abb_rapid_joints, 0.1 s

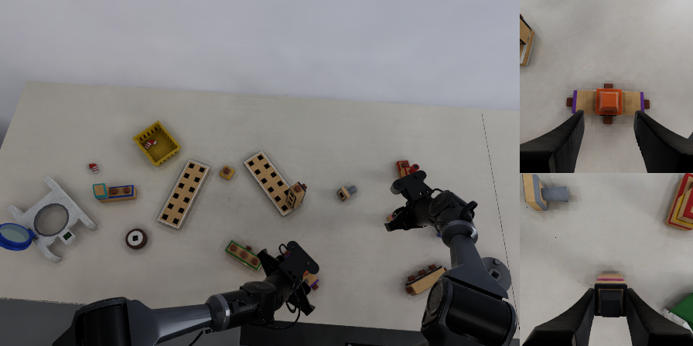R joints -17 106 -61 18 40 -59, 357 -388 64, 23 11 -97, 45 -89 0, 31. L joints -70 111 -68 32 26 -50, 193 -117 82, 36 -37 -85, -73 -68 -1, 49. Camera 71 -36 966, 39 2 -92, 6 -100 0
T_ROB_R: MoveAbsJ [-16.9,106.3,-61.1,17.8,39.9,-59.1], vmax, fine, tool0;
T_ROB_R: g_MoveTo 30.7;
T_ROB_L: MoveAbsJ [-69.8,111.2,-68.3,32.4,25.9,-50.2], vmax, fine, tool0;
T_ROB_L: g_MoveTo 49.1;

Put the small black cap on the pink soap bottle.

T_ROB_R: MoveAbsJ [-16.9,106.6,-61.0,17.9,39.6,-58.4], vmax, fine, tool0;
T_ROB_R: g_MoveTo 0.4;
T_ROB_L: g_MoveTo 49.8;
